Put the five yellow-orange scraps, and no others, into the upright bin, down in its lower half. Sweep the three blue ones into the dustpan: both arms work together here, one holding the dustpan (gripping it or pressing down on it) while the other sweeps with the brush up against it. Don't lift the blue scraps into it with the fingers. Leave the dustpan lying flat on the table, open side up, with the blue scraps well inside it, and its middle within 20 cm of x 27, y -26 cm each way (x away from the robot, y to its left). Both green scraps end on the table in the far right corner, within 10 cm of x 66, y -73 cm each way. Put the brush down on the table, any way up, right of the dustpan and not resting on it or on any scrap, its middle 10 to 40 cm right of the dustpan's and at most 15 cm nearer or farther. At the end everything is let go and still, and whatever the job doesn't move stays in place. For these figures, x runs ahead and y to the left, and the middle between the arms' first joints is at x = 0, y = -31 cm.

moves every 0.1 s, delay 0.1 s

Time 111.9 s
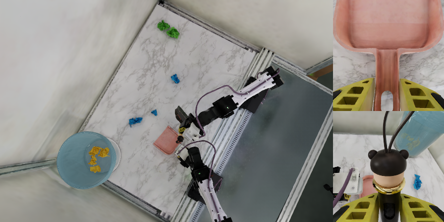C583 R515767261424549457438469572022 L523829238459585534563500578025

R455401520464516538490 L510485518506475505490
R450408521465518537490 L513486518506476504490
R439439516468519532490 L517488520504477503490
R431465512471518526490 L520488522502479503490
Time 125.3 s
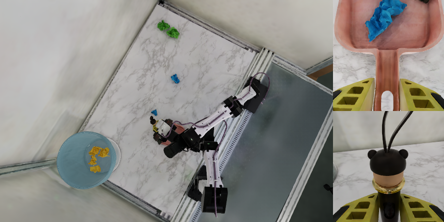C583 R486789277429538560564498577022 L533825253456589513535504594025

R500503498 L502502501
R500503498 L502502501
R491491497502499507490 L502502501
R482479495506500514490 L502502501
R481475497508500515490 L502502500
R486475499506502515490 L502502500
R493477503503504513490 L502503498
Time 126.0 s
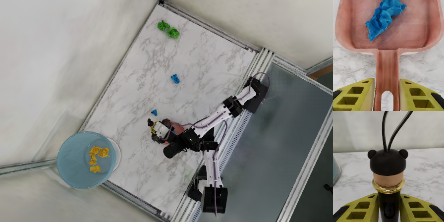C583 R482789275425534557559495580022 L533825255456588515536503593025

R497477506502506511490 L502503495498498498490
R500478509501507510490 L502503494498498498490
R500480511501507510490 L502503494498498498490
R500480512500508510490 L502503494498498498490
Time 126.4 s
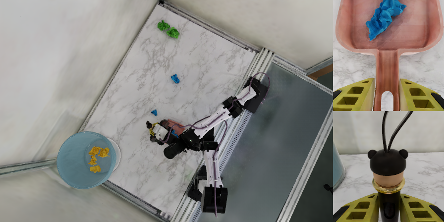C583 R480788273423531556557494582022 L533825255456588515537502593025

R501481513500508509490 L502503494498498498490
R501480512500507509490 L502503495498498498490
R501481512499507509490 L502503496499498498490
R501481510499506508490 L502503496499498498490
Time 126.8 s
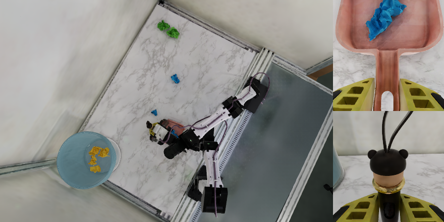C583 R481788273423529558559494581022 L533825255455588515537502593025

R500481508498505507490 L502503496
R500483507497504506490 L502503496
R499485505497502505490 L502503496
R499486503497501504490 L502503496
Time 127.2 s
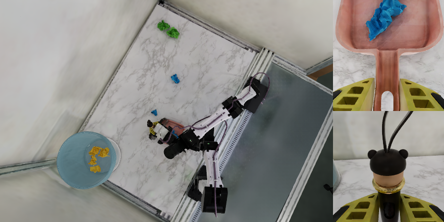C583 R481787275425525561562494579022 L533825255455588515536502593025

R499487502497501504490 L502503496
R500489501497500503490 L502503496
R500489501497500502490 L502502497
R500490500498500502490 L502502497
